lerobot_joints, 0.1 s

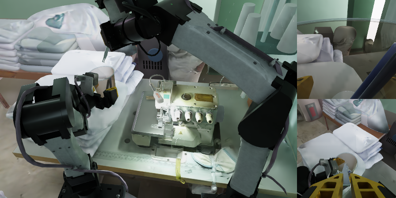R joints 59 96 115 -47 13 7, 269 158 439, 64 63 -44, 70 -71 0, 8. L joints 23 84 16 62 44 -1, 352 248 182, 93 -36 -8, -36 -93 9, 86. Camera -252 -19 699, 72 12 -68, 11 -99 -5
{"right_j1.pos": 59.4, "right_j2.pos": 95.7, "right_j3.pos": 115.5, "right_j4.pos": -47.1, "right_j5.pos": 13.4, "right_j6.pos": 6.9, "right_grip.pos": 8, "left_j1.pos": 22.8, "left_j2.pos": 84.3, "left_j3.pos": 16.1, "left_j4.pos": 61.8, "left_j5.pos": 44.3, "left_j6.pos": -1.3, "left_grip.pos": 92}

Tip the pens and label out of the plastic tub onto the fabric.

{"right_j1.pos": 59.4, "right_j2.pos": 95.7, "right_j3.pos": 115.5, "right_j4.pos": -47.1, "right_j5.pos": 13.4, "right_j6.pos": 6.9, "right_grip.pos": 0, "left_j1.pos": 26.5, "left_j2.pos": 77.0, "left_j3.pos": 18.1, "left_j4.pos": 51.1, "left_j5.pos": 46.5, "left_j6.pos": -11.7, "left_grip.pos": 84}
